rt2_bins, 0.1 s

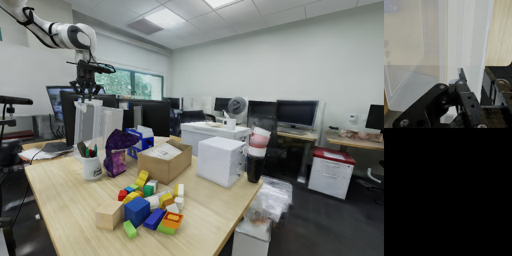R 478 311 321, -5 3 -100, -100 1 5, 28. Camera 130 -592 351, 81 56 -18, 57 -82 4

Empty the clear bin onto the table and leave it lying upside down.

0 128 128 128 128 128 128 255
